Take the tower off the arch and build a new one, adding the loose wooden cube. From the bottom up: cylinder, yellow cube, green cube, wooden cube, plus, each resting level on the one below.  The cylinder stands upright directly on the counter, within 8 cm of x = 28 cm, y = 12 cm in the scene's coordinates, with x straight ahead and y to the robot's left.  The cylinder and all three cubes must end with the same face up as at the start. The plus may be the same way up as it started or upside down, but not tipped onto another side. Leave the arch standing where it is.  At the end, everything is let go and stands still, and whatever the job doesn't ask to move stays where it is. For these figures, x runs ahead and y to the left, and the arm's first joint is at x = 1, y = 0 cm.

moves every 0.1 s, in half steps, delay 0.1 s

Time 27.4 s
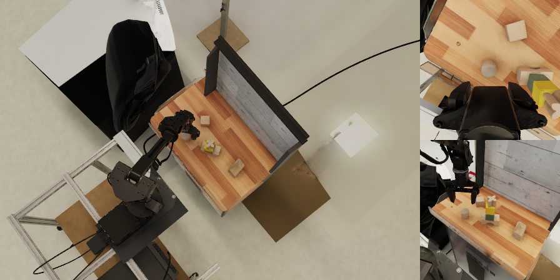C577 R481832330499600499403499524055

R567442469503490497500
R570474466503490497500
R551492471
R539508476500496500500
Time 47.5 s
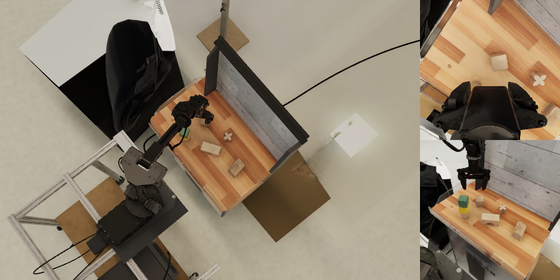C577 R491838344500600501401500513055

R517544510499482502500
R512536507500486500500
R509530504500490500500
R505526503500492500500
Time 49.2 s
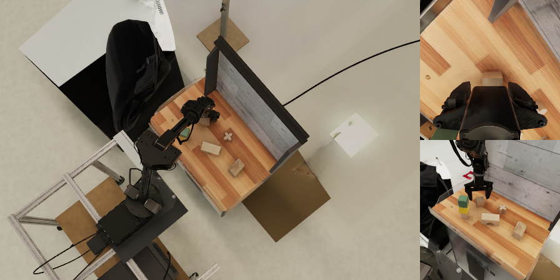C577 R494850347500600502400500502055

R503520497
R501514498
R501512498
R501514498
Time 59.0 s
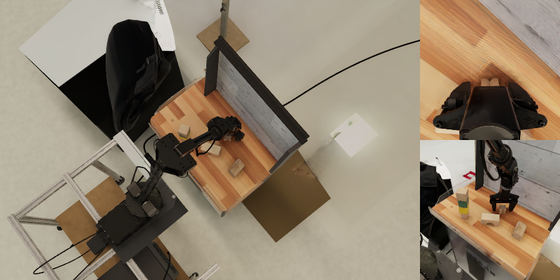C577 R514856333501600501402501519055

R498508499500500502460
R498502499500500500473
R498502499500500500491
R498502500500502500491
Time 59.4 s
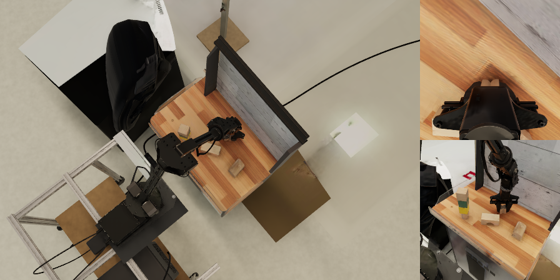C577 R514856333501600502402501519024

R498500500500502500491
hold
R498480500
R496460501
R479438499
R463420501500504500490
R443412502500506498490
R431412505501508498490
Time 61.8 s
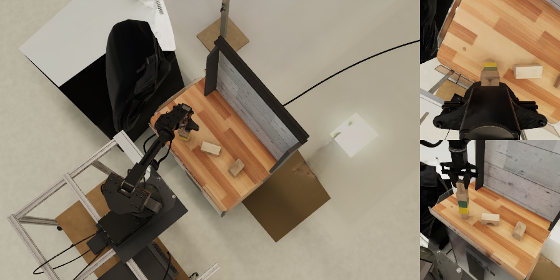C577 R479825333501600503406500534024

R497504497
hold
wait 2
R498502499
R498506500
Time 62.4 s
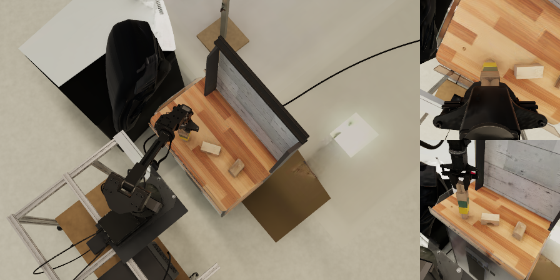C577 R479826333500600502406500534024

R500506500500502500533
R500504500500500500533
R500500500500500500523
R500500498500500500505
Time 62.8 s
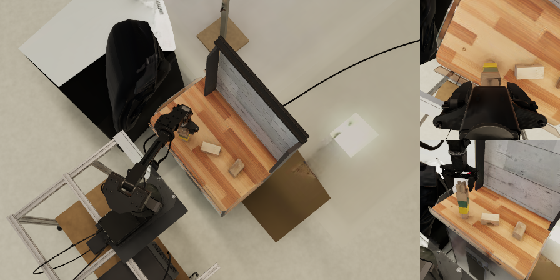C577 R479826333501600503406500535055

hold
hold
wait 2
R500480502
R500460502
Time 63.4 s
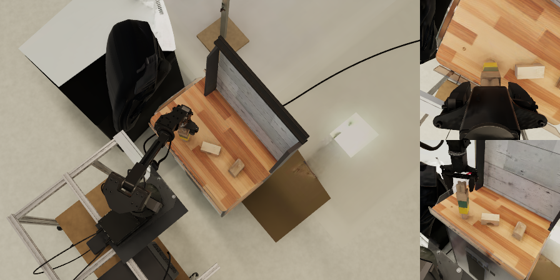C577 R478826333500600502406500535055

R499444496
R497432495
R493442489
R492454485
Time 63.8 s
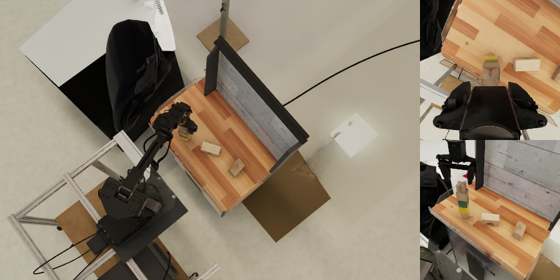C577 R478816331499600501406499535055

R493474489
R497488497
R500494498
R500496498
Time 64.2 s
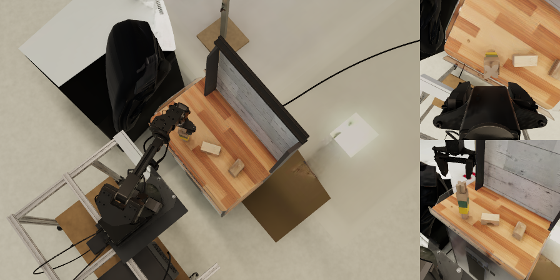C577 R477814330500600501406499535055

R500496498
R500496500
R500498500
hold
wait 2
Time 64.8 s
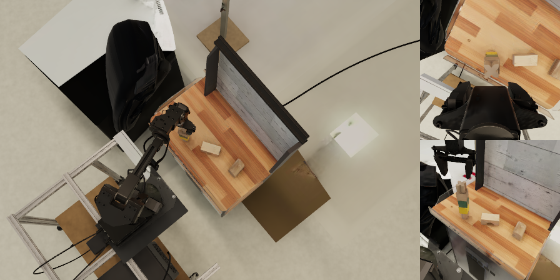C577 R477813330500600501406499534055

hold
hold
hold
hold
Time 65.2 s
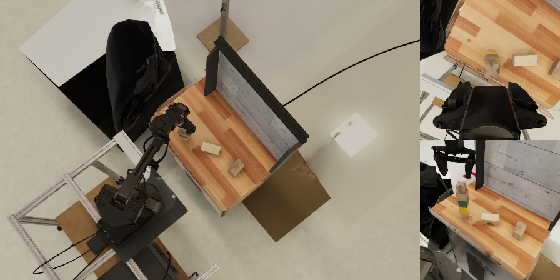C577 R477813330500600501406499534055

hold
hold
hold
hold
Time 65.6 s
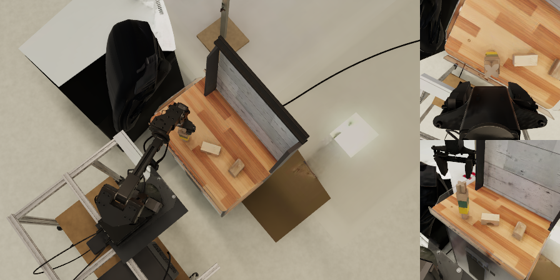C577 R477813330500600501406499534055

hold
hold
hold
hold
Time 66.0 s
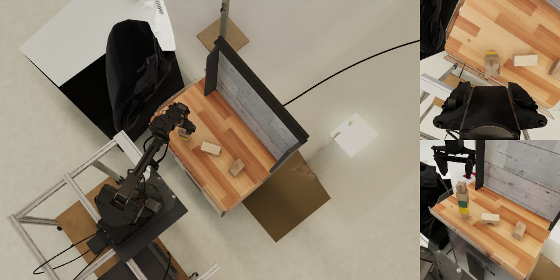C577 R477813330500600501406499534055

done
